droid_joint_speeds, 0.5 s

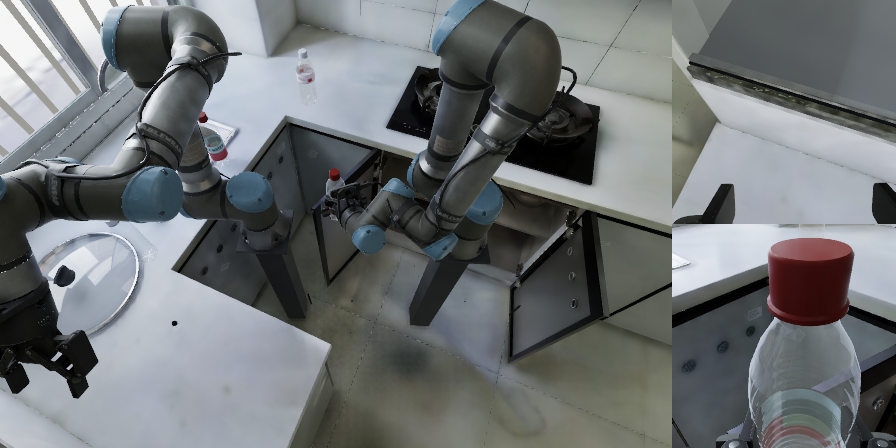R joints 45 -91 -150 -61 37 128, 104 81 803, 81 34 -49, 39 -92 0, 55. L joints 90 -77 -100 -59 91 0, -530 435 1175, -57 0 -82, 0 100 0, 87. Camera -563 1 1723, 52 7 -85, 7 -100 -4

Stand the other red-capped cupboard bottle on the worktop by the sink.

[-0.44, 0.06, 0.17, 0.82, -0.22, -1.22, 0.84, 0.00, 0.00, 0.00, 0.00, 0.00, 0.00, 0.00]
